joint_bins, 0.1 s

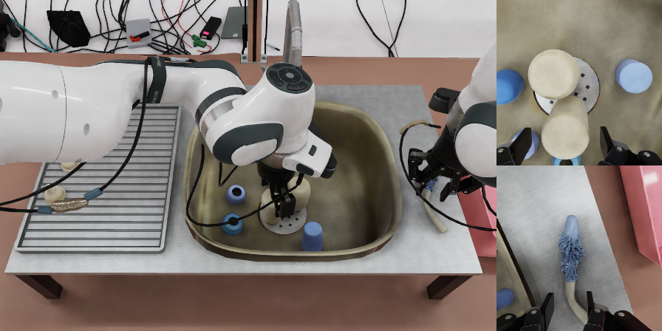R joints 6 -12 19 -142 8 128 38, 396 -329 209, -4 1 -100, -31 -95 1, 40. L joints -32 45 -28 -83 23 120 5, 436 -38 103, -1 1 -100, -94 -34 0, 78. Camera -1 7 873, 56 1 -83, 2 -100 0

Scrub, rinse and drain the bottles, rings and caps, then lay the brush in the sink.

128 129 128 128 128 129 128 115 128 129 128 128 128 129 128 226
